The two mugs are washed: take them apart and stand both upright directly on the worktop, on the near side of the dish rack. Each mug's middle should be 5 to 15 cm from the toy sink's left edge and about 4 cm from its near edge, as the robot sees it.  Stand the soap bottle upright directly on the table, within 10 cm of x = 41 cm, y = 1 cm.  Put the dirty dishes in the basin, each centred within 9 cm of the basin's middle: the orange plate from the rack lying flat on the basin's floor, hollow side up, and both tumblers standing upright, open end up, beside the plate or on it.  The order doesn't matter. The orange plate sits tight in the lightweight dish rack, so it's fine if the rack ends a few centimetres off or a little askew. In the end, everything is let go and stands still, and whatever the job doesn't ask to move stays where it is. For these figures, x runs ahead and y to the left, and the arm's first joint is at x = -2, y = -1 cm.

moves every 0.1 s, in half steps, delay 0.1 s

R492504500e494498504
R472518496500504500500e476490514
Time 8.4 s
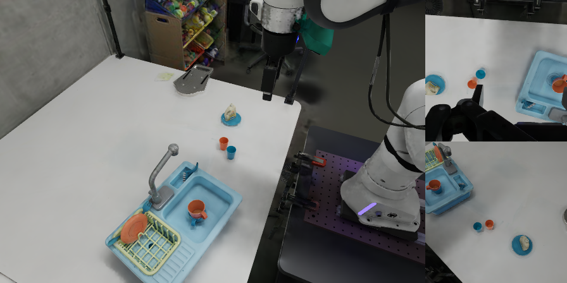C549 R539604383504600501465503406088e647520340

R440540489498508502500e446482529
R400568480498516502500e407474544
R369600468496522502500e367468560
R345630453494528500500e327472565
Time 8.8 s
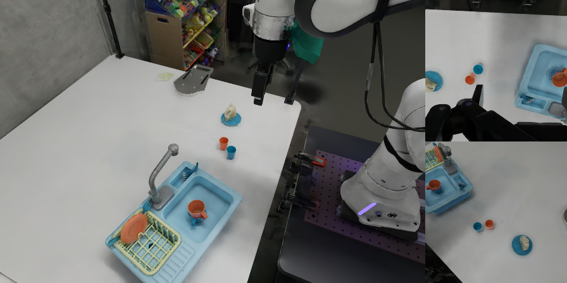C549 R534607382503600502463503407088e645519341

R331658439494532500500e295484565
R327682427494534498500e271500556
R333702417494538498500e257524542
R379652440494528498500e316526527
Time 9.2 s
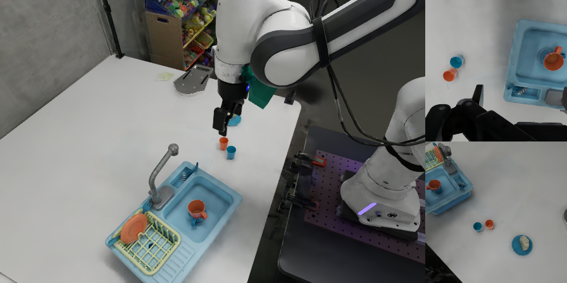C549 R511630372500600501450501414088e619516350

R393660434496530498500e318544513
R403666428498530500500e326560499
R411682417500534500500e324574485
R425692415500532500500e328586475
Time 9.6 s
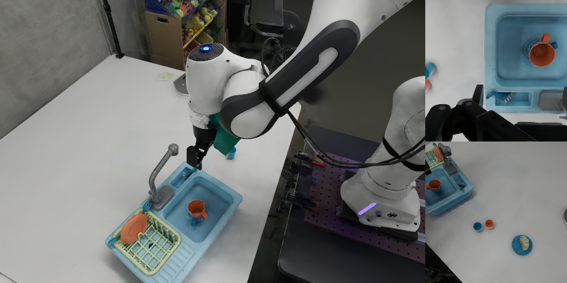C549 R499652363500600499440500420088e597520352

R443682425500530500500e344590471
R457652445502526500500e376582472
R467606467502520500500e414564479
R472558488502514500500e450540485
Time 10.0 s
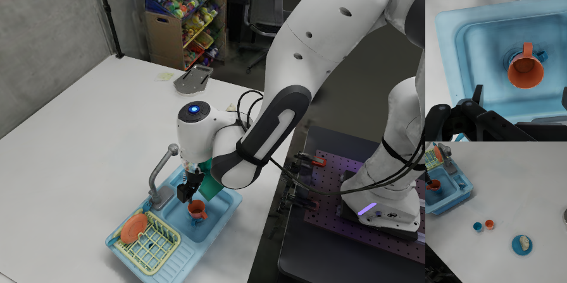C549 R492680349501600499430500429088e574531349

R474522500502508502500
R478502506500506502500
R482498504
R488498502
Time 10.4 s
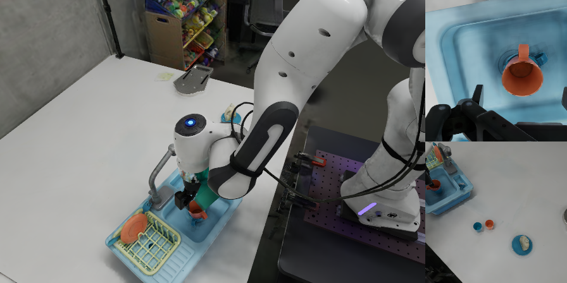C549 R490685348501600500428501431088e569535347

R490500502
R492502502
R496502500
R498504500
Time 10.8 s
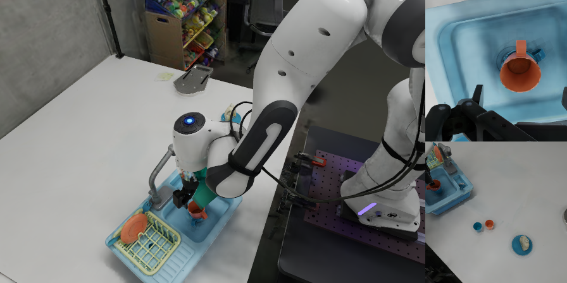C549 R489685348500600500427500432088e569535347

R500504498
hold
hold
hold
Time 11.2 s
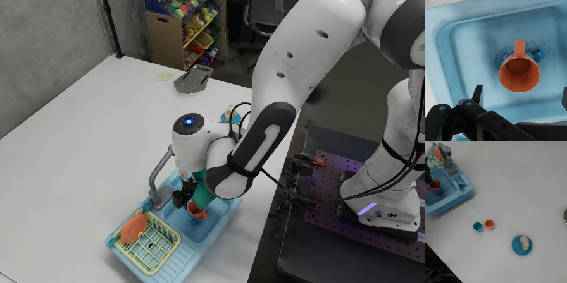C549 R489685348500600500426500432088e569536347

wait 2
R500518498
R500538498
R500538498
R496546496
R492544494
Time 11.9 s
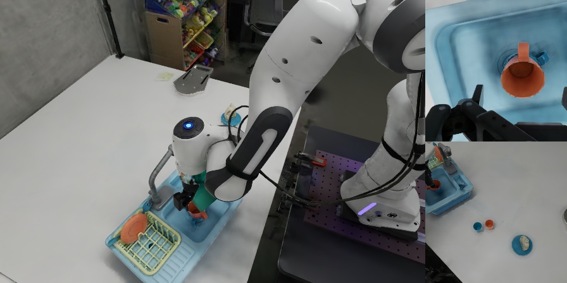C549 R490689348501600500426501433088e567538347

R492542494
R492538494
R492532494
R492526494
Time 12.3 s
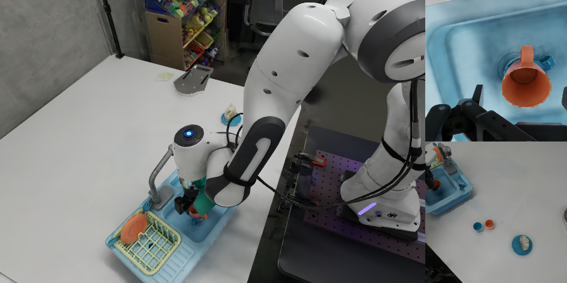C549 R490694348502600500426501432088e563541347

R492522494
R492522494
R492522492
R492518492
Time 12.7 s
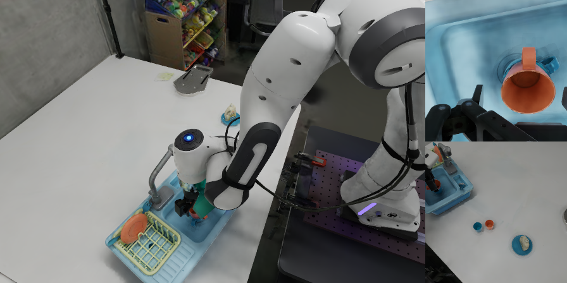C549 R490698348502600500426502432088e561543346

R494512492
R494506492
R494502494
R494502494
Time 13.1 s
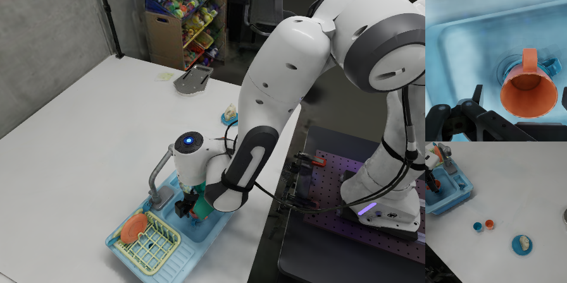C549 R489700348502600500426502432088e560544346

R494502494
R496502494
R498502494
R500500496
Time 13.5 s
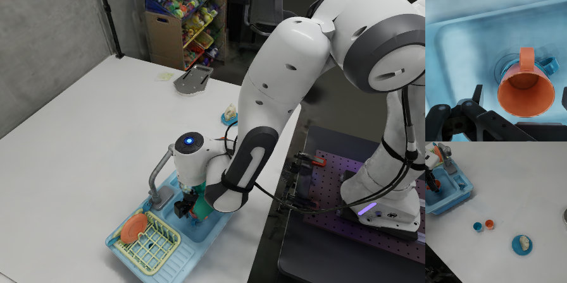C549 R489700347500600500426501432088e560545346

hold
hold
hold
hold
R502498502500500500460
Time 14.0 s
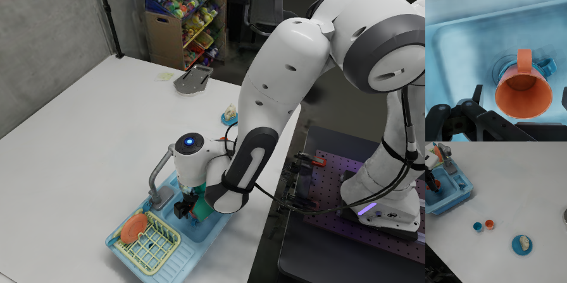C549 R488700347500600500426500432088e560545346

R502498502500500500460
R502498500500500500460
R502498500500500500460
R502498500500500500460
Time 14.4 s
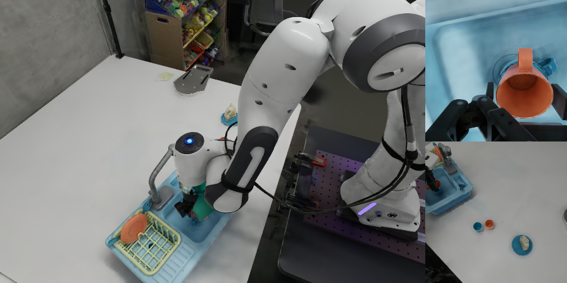C549 R488700347500600500426500433065e560545347

R502498500500500500460
R502488500500500500460
R502478500500500500460
R502460500
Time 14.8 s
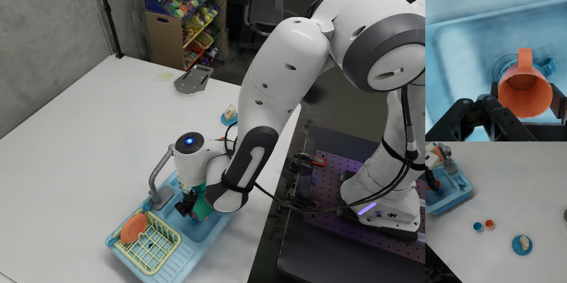C549 R488700347500600500426500433057e560545347

R504444500
R508426500
R514414500
R516430500
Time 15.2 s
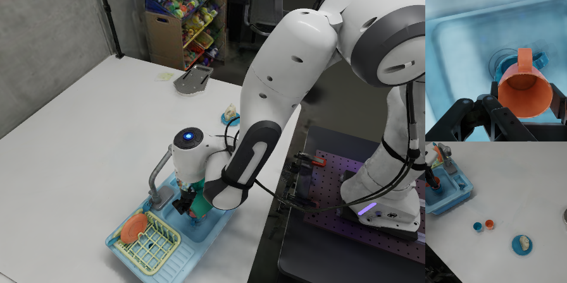C549 R486694347498600499426498433057e562542347

R518450502
R520472502
R520488504
R518492504
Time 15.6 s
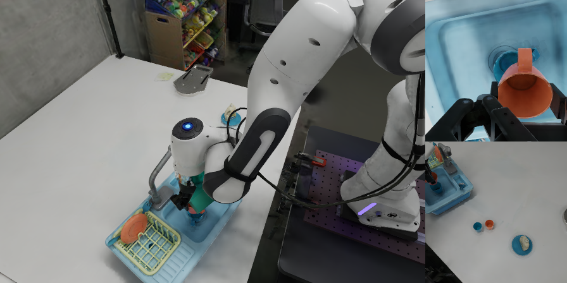C549 R487688346498600499426498433057e567538347

R512492504
R506492504
R502492504
R500496504
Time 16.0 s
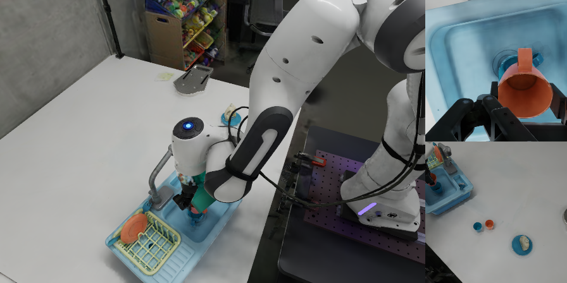C549 R489687346500600499426499433057e567537347

hold
hold
hold
hold
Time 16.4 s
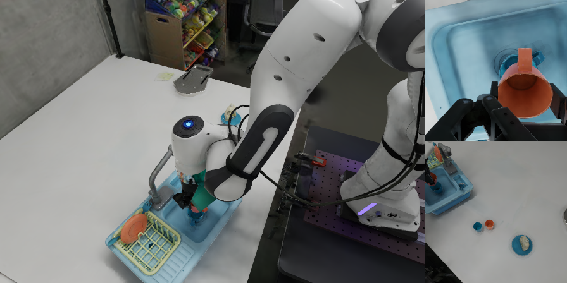C549 R489687347500600499426500433057e568536347

hold
hold
R494486482502502500490
R489470466504504500490
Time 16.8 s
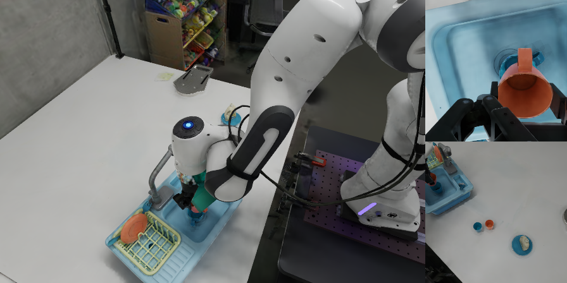C549 R489687347500600500426500433057e568536346

R481464442506508500490
R473462424508510500490
R467468415510512502490
R465478413512514500490
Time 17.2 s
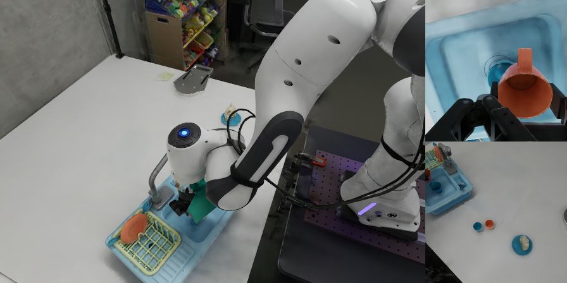C549 R488683340500600502424502435057e570535343

R465486415512514500490
R461492417512516500490
R457500419512516500490
R455506419512516500490
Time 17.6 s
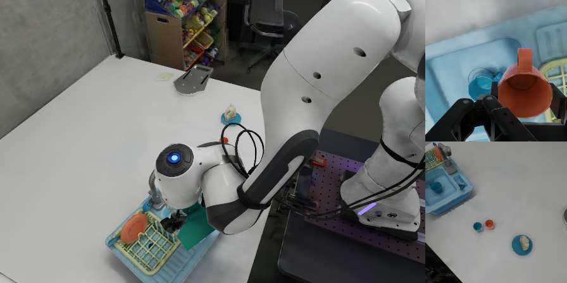C549 R484678325500600509419505441057e571535334

R453510417514514500490
R453512415514514500490
R451516413514514500490
R451518417512514500490
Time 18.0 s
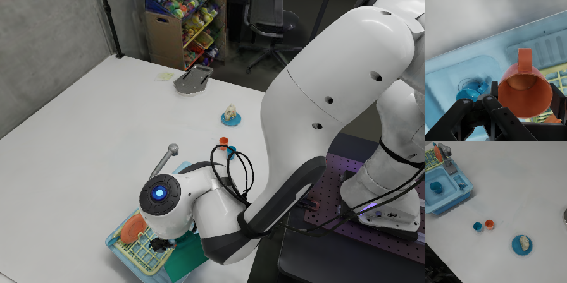C549 R481677312500599515415508448057e570538327

R459520439508510500490
R461532451506508500490
R465538461506506500490
R467542463506504500490
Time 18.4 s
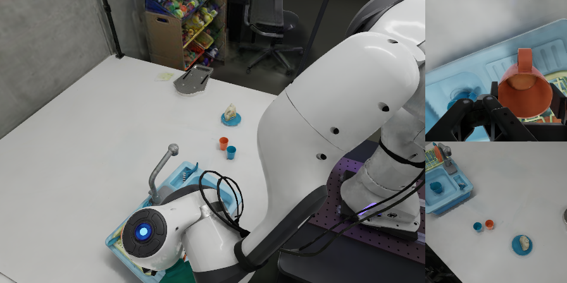C549 R477678303501598519412510453057e568543321

R473538468
R476538476
R480538486
R482536494
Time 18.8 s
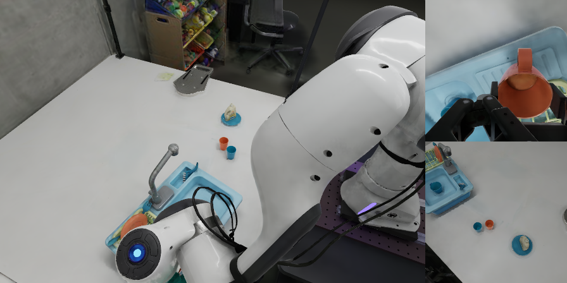C549 R476681299501598521411511455057e566547318

R484536496
R484534494
R484534492
R484532490
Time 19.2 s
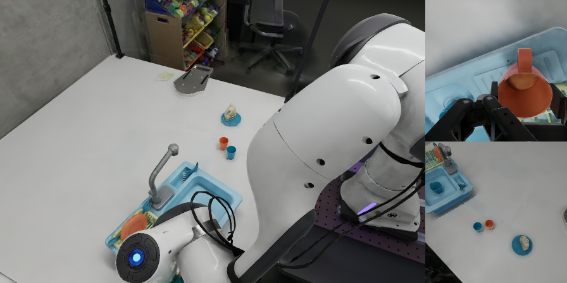C549 R476684299502597522411512455057e565549317

R484528490
R482524490
R482520490
R482518490
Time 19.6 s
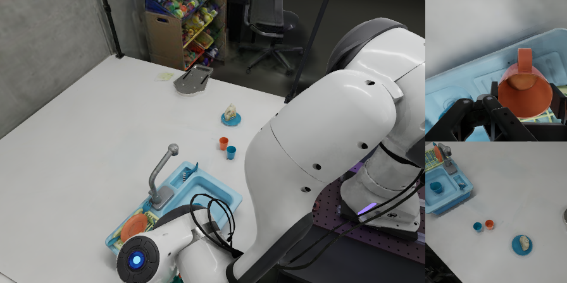C549 R476686300502597523411512455057e564550317

R482518490
R482518490
R486516490
R490514492
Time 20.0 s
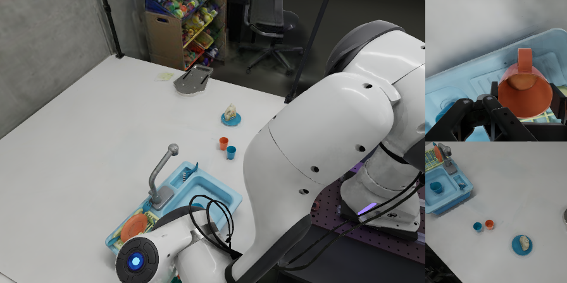C549 R475687299501597522412512455057e563551317

R494508494
R498502496
hold
R504498498
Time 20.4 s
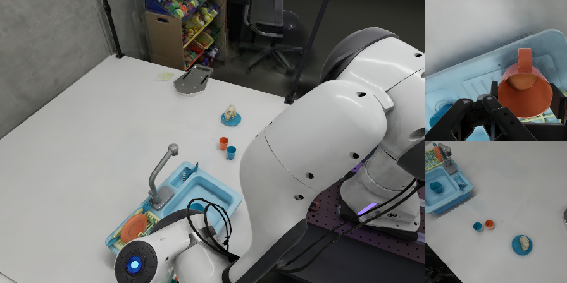C549 R473688298501597522412511454057e562553316

R504498498
R504498498
R504498498
R504498498
R504498498
R504498498
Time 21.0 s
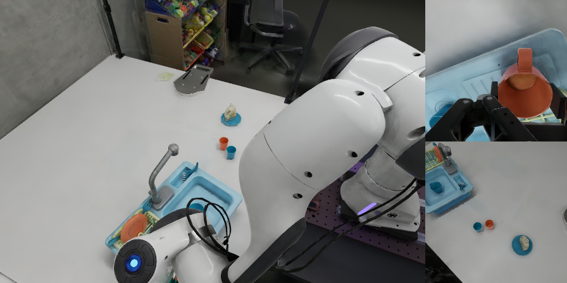C549 R473688298501598522411511455057e562553316

R504498498
R504498498498500498528
R504496498498500498528
R504496500500500498528
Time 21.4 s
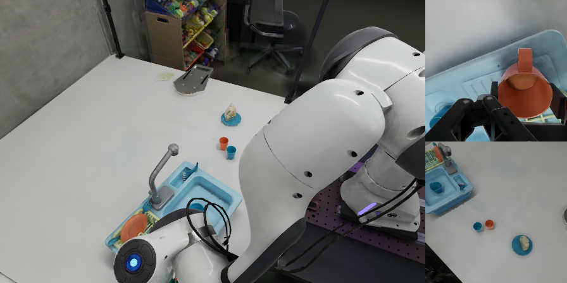C549 R473689298501598521411511455060e562553316

R502494502500500500521
R502492502500500500512
R502488502
R502464502
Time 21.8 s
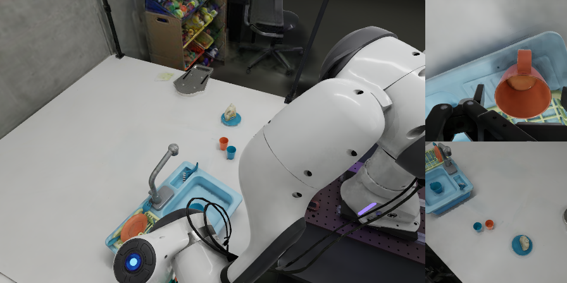C549 R473688298501598521411511455085e562552317

R504440504
R514436526500506498500
R523442550500512498500
R535466577496526500500
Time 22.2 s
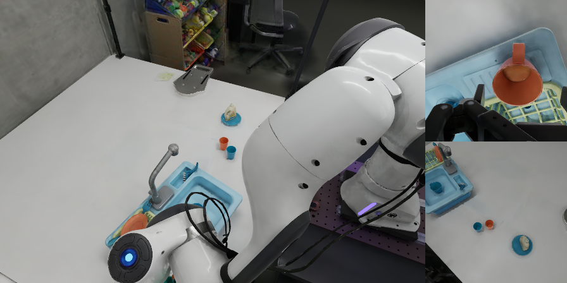C549 R472682298501598520411509456085e564550318

R540490593494538502500
R542506599492546504500
R542516597492552508500
R542520591492554508500
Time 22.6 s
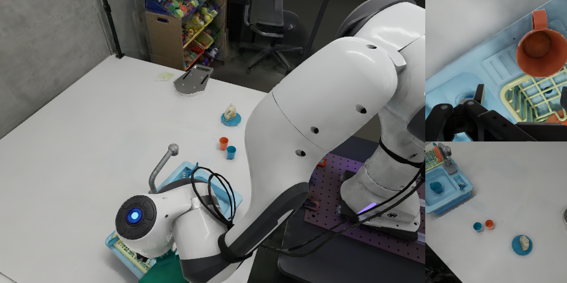C549 R475680308504599516406509467085e565545323

R543520589492556508500
R541518587492556508500
R539516587492556510500
R539516587492556510500
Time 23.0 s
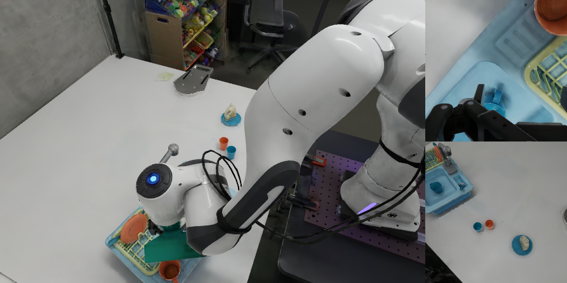C549 R480684321504599510401505491085e566542328

R539516585494556508500
R531508563496542506500
R527506554496538506500
R525504546496536506500
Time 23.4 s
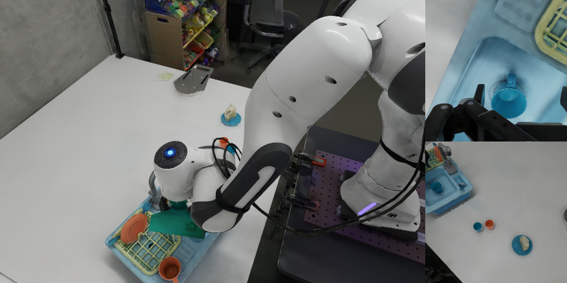C549 R484688333503600504401502515085e566541332

R523506544496534506500
R521504540498530504500
R519502534498522502500
R518502526500518502500
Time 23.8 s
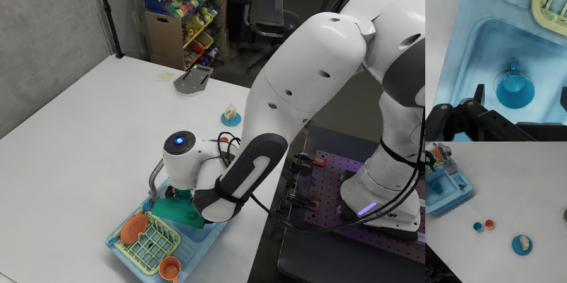C549 R486689340502600501404501530085e565540335

R516500522500514502500
R514500518500512502500
R514500518500512502500
R514500520500512504500
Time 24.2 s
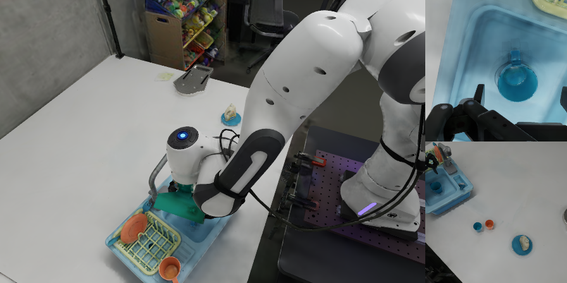C549 R487690343502600500406501534085e565540337

R512500516500510504500
R512498512500508502500
R510496506
R508494502
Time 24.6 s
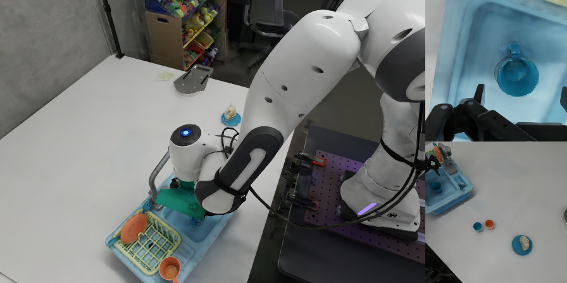C549 R488691345501600500407501536085e565540338

R508494500
R508496500
R506496500
R504496500
hold
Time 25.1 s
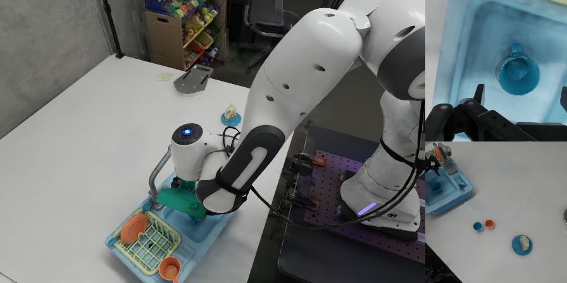C549 R489691346501600500407501537085e566540338

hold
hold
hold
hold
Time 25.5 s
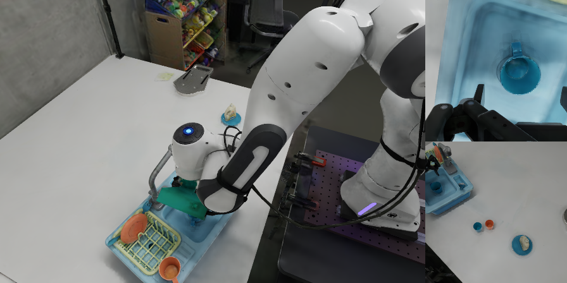C549 R489690345500600500408500539085e566539338

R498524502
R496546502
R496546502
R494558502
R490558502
